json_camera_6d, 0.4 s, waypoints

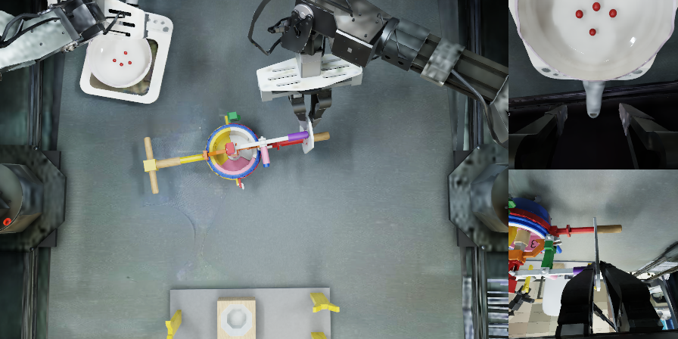R 88 -77 712, 8 56 83, 99 -16 2, 4. L -238 -271 761, 9 -43 90, -98 -18 1, 51. Camera 849, 0 -7 -100
{"right": {"position": [0.088, -0.077, 0.712], "rotation": [-0.147, -0.813, 0.564, 0.986, -0.164, 0.019], "gripper": 0.004}, "left": {"position": [-0.238, -0.271, 0.761], "rotation": [-0.154, 0.885, 0.439, -0.984, -0.176, 0.011], "gripper": 0.051}}

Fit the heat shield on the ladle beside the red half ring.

{"right": {"position": [0.081, -0.075, 0.711], "rotation": [-0.141, -0.817, 0.560, 0.986, -0.164, 0.009], "gripper": 0.000}, "left": {"position": [-0.237, -0.270, 0.761], "rotation": [-0.157, 0.885, 0.438, -0.984, -0.179, 0.009], "gripper": 0.050}}
